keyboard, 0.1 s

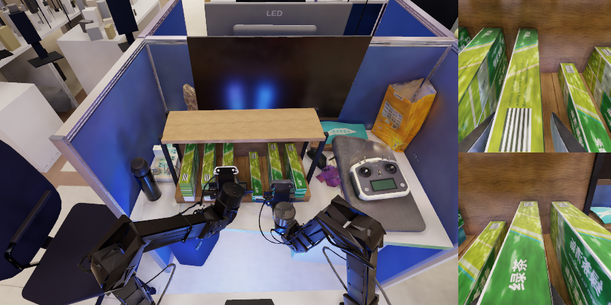R 156 734 488, 4 8 100, 100 0 -4, 34. L -24 678 474, 1 33 94, 100 -2 -1, 53. Camera 849, -2 75 66, 100 3 0

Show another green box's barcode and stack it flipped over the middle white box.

R> a1 r2 x10 L> r7 s6
